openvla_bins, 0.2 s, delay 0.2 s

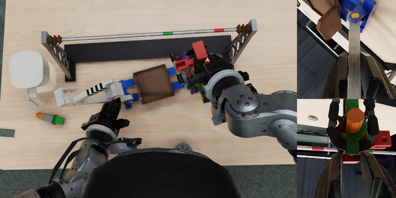R 101 -74 617, -23 -55 80, -95 31 -5, 20. L -80 4 768, 20 -71 67, -76 32 57, 14. Camera 821, 0 -18 -98

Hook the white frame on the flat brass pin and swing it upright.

128 128 128 128 128 128 0 131 127 127 123 112 130 0
